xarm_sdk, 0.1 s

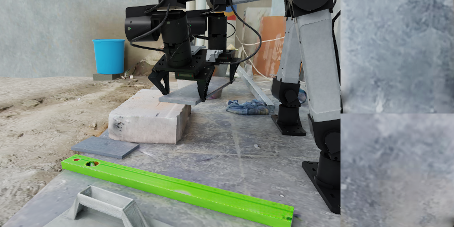R 236 -185 155, -3 -13 -99, 96 -27 0, 92. L 314 89 157, -11 -39 -92, -96 29 -1, 92. Camera 247 797 305, 14 -95 -27, -99 -14 0
right.set_servo_cartesian([236.3, -184.9, 154.7, 179.8, 7.6, 74.1])
right.set_gripper_position(797)
left.set_servo_cartesian([314.0, 89.2, 157.4, -179.3, -23.7, -107.1])
left.set_gripper_position(799)

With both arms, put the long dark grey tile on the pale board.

right.set_servo_cartesian([263.4, -207.6, 166.6, 180.4, 7.8, 77.1])
right.set_gripper_position(443)
left.set_servo_cartesian([336.7, 67.1, 182.6, -176.4, -24.6, -105.9])
left.set_gripper_position(444)
